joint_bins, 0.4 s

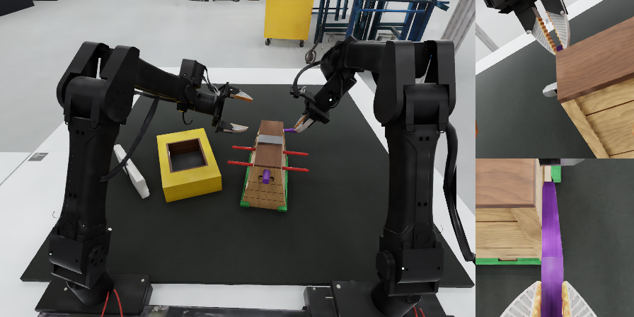R joints 6 126 111 -69 -30 -76, 440 -163 138, 4 51 -86, 99 -13 -3, 11. L joints -16 124 90 -8 68 70, 443 -3 179, 0 -97 -26, -87 12 -47, 90. Camera -208 -4 563, 76 3 -65, 4 -100 0

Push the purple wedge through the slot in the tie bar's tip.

128 128 129 128 128 128 0 128 128 128 128 128 128 255
